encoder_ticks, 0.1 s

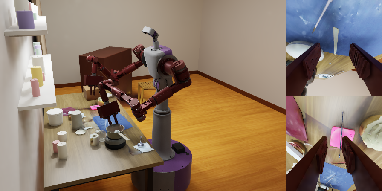R joints 155 -64 -107 -95 51 123 103, 536 -298 124, 18 17 -97, -94 -26 -22, 21. L joints 14 90 -15 -76 -67 122 -11, 465 182 39, -22 38 -90, -87 -49 1, 45. Base. Head 0 57. Camera 842 1824 873, -32 -88 -34, -94 34 0
3813,1322,828,972,2623,3449,3220,21,2206,3066,1875,1186,1289,3439,1923,45,0,0,2048,2049,2700

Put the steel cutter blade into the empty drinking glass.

3813,1322,828,972,2623,3449,3220,22,2206,3065,1876,1187,1292,3435,1925,35,0,0,2048,2048,2699
